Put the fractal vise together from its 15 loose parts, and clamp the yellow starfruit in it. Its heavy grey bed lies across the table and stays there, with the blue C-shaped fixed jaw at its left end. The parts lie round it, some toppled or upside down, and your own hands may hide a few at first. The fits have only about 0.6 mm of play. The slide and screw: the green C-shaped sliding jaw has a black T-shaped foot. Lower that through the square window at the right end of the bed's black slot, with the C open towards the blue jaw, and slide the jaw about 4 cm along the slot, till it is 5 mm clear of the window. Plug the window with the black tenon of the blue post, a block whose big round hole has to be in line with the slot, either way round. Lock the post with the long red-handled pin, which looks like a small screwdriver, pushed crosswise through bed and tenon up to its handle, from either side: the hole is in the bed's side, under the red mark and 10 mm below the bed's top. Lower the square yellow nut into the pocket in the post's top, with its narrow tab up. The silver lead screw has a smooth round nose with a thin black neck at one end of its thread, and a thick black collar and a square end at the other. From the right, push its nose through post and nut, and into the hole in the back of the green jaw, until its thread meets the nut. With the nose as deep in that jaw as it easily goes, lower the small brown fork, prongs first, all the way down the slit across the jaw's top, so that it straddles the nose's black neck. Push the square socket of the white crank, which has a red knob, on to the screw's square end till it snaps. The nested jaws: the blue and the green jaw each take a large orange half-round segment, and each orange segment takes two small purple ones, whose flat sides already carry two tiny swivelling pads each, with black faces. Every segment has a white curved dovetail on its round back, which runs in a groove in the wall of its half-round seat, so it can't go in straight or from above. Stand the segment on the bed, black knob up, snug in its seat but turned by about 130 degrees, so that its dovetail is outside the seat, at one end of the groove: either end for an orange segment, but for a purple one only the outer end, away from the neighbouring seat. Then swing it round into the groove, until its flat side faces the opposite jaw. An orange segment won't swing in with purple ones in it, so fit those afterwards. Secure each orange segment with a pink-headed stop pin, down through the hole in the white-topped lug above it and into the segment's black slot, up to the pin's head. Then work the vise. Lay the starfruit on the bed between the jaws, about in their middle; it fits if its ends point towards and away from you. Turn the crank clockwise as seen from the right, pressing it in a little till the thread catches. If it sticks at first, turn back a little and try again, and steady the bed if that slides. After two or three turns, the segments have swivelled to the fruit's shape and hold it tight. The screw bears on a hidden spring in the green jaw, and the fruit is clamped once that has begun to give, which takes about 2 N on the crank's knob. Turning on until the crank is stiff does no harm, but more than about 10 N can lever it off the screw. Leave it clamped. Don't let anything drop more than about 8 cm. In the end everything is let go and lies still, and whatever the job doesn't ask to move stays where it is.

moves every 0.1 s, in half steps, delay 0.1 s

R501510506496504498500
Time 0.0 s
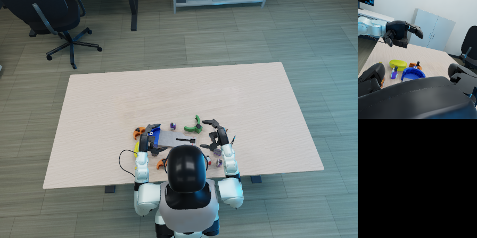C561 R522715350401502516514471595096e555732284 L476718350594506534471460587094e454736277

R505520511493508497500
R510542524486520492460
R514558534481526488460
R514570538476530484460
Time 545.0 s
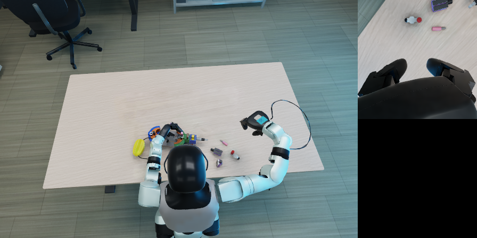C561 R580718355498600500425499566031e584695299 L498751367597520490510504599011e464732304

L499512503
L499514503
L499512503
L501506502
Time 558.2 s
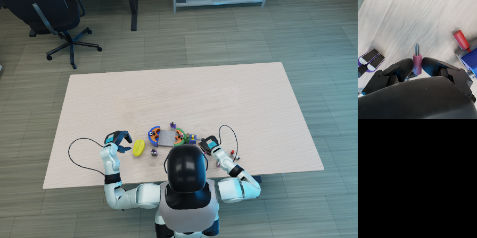C561 R532762344500600499427501569011e571723293 L434731345549587499503500600019e430718282

R470496490502458503493
R473496491502458503493
R472498489501458502493
R470498490499458503493
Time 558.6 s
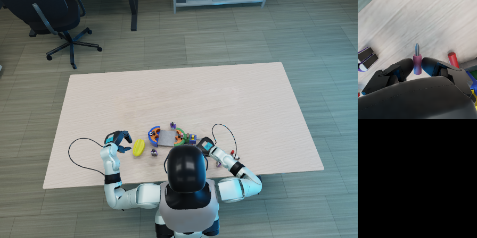C561 R527762342500600499412501547011e572721296 L434731345549587499503500600019e430718282

R470498490500458504493
R470500490500456504493
R472500489499456503493
R472502489501456502493
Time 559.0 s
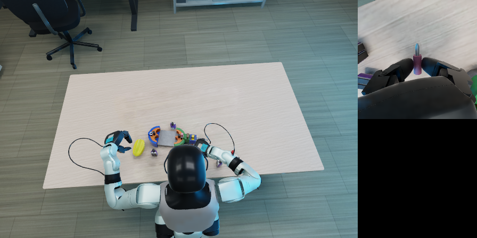C561 R522763339500600499402500521011e570719302 L434731345549587499503500600019e430718282

R469502488502456503493
R469506488502458503493
R471506492501460502493
R480502498499476503493
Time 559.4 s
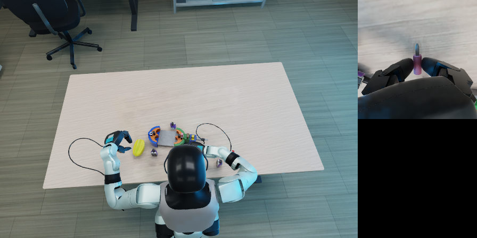C561 R516764337500600499400500494011e568718307 L434731345549587499503500600019e430718282

R486504500499480503493
R484504501500482504493
R483504503502482503493
R485502502502484503493
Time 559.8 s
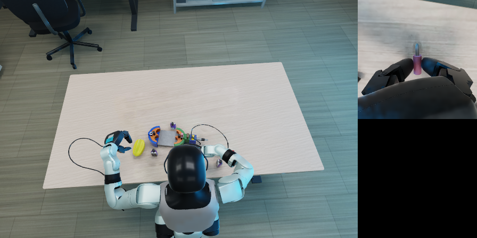C561 R514766335501600498402500479011e564718311 L434731345549587499503500600019e430718282

R490498506502490503493
R488500507502492503493
R486502508503492505493
R485502507501492506493
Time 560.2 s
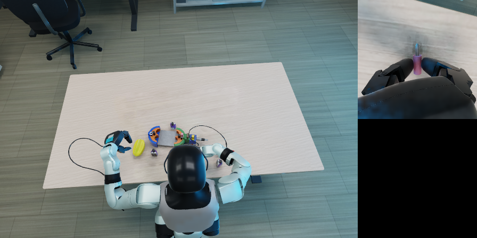C561 R512768334501600498404501471011e562718313 L434731345549587499503500600019e430718282

R492498510503496505493
R493494511
R493490511
R493488511
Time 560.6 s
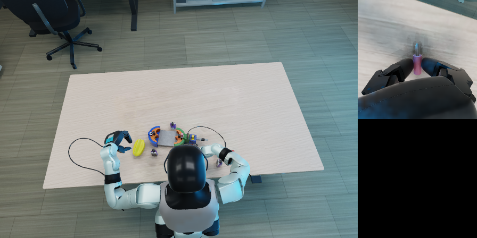C561 R512769334501600498405501468011e561718313 L434731345549587499503500600019e430718282

R493488511
R493488511
R493490511
R494492509
R496494505
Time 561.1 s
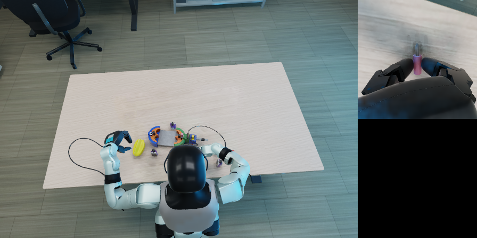C561 R511769335500600499405500468011e561718313 L434731345549587499503500600019e430718282

hold
hold
hold
hold
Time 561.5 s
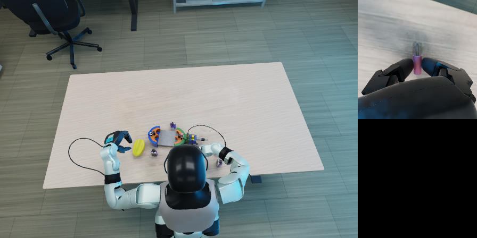C561 R511768335499600499405499469011e561718314 L434731345549587499503500600019e430718282

hold
R500504500
R502508499
R503512498503500498493
R505518497507498496493
R504518495507498496493
R504516495
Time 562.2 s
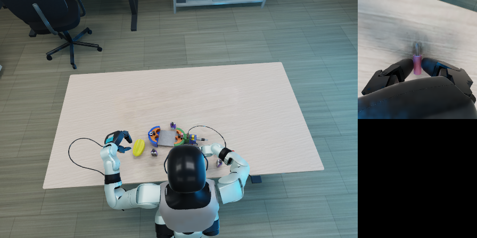C561 R511769336499600501405499469011e561719313 L434731345549587499503500600019e430718282

R502516496
R502514496
R504514495
R505510497501498497518
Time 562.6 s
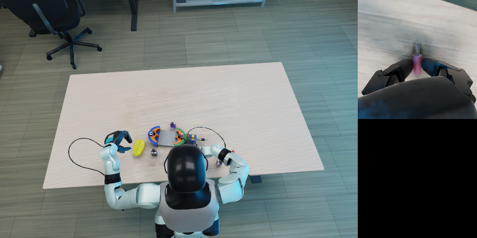C561 R511771336499600502405500469011e560719313 L434731345549587499503500600019e430718282

R504508495501498497518
R504508495501498497513
R502506496501498497508
R502506496501498497506
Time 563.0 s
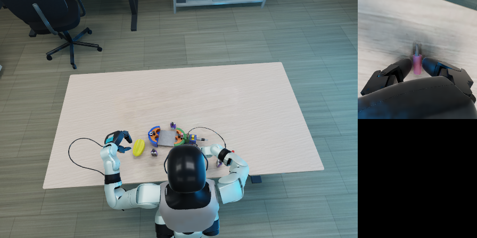C561 R511771336499600502405500469017e560719313 L434731345549587499503500600019e430718282

R502504496499500498505
R502502496499500498505
R502502499500500500505
hold
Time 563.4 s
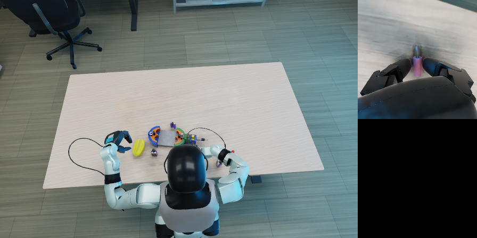C561 R511772335500600502405501468018e560719313 L434731345549587499503500600019e430718282

hold
hold
hold
R502494499
R502488499
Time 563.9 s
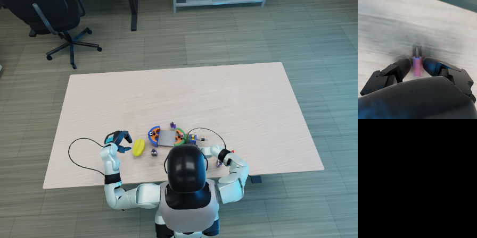C561 R511772335500600502405501468019e560719313 L434731345549587499503500600019e430718282

R500472500
R496458500
R494460499
R494468499
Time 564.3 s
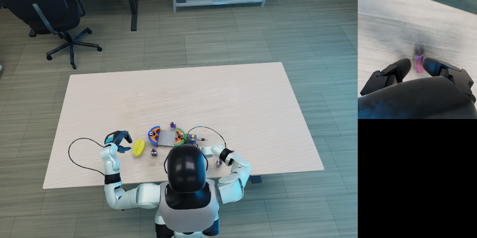C561 R512768335501600503405502468019e562718313 L434731345549587499503500600019e430718282

R494480499
R496488500
R497492502
R498494501
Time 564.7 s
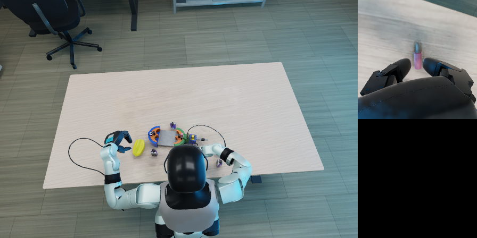C561 R512766335501600503405502468019e563718312 L434731345549587499503500600019e430718282

R498494501
R497494502
R498496501
hold
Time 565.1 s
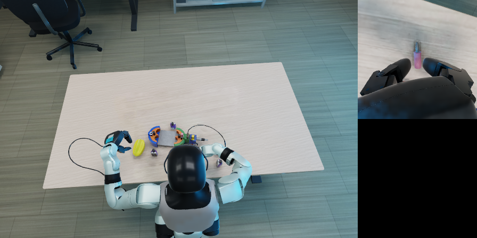C561 R512765335500600502405501468019e563718312 L434731345549587499503500600019e430718282

hold
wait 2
R507494503500504500500 L513498499500506500500
R514488508500508500500 L524496497499512498500
R537476517500520500500 L552494496499524498512
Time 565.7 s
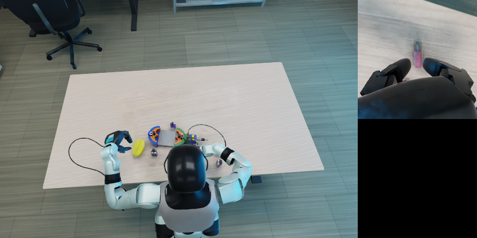C561 R512765335500600502405501469019e564717312 L435730345549587499504500600019e430719282

R551466525500530500500 L572492495499532498512
R540472522500526500500 L562494497500526500511
R536470520499524503500 L565496495499526498508
R544468525499528503500 L571496494498530497507
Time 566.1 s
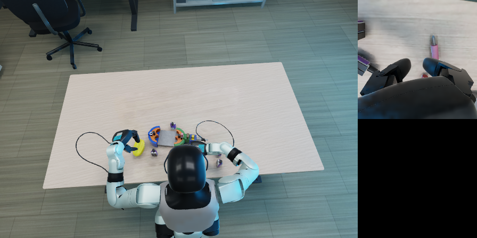C561 R520760338501600502401501483019e570714309 L444729344547588491519500598024e431719284

R542472523499526503500 L565496495498528497506
R542466526499528503500 L564496493498528497506
R550462528499532503500 L571496494498530497505
R546468525500528500500 L562496494498526497505
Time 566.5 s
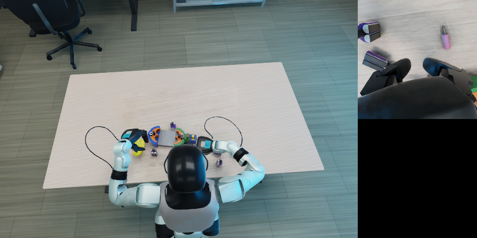C561 R528755342500600501400500499019e574711307 L455728344545588484534500594026e432719287

R542468526501528502500 L566498492496530498505
R547466527501530502500 L575498491497532499505
R546470525500528500500 L569500493499530498505
R544468525499526503500 L570504492497530499505
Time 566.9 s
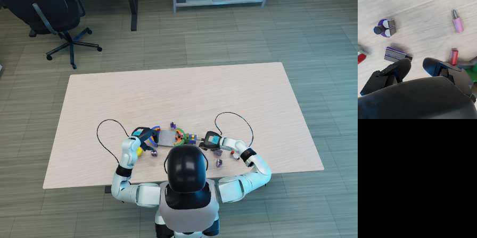C561 R536750345501600501401500516019e579707304 L466727343542587476551499586026e433720292

R549466526499530503500 L576508493497532499505
R548472524500528500500 L567506494497528499505
R550468528500530500500 L566514492497530499505
R557464531500532500500 L571518494497532499505
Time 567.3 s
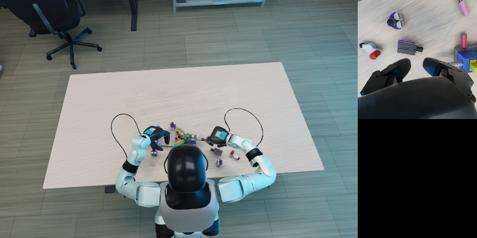C561 R543744349500600500405499530019e581703302 L478727342538587468565499576026e437721298

R556468529500530500500 L565518495500530500505
R553468528501530502500 L565528495500528500505
R555468527500530500500 L568536496500530500505
R554470526500530500500 L566536497500530500505
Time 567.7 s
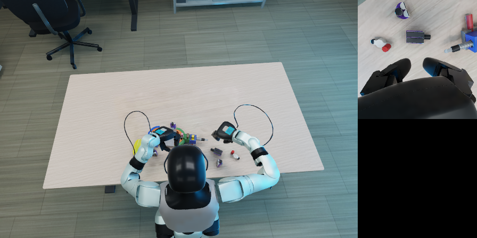C561 R551739353499600500411499545019e583699301 L489731341533586462577499564026e441722303

R554468526500530500500 L561544495501528502505
R557466528500532500500 L559554496501526502505
R556468526502530499500 L553550495500524500505
R541476521502524499500 L546556498500522500505
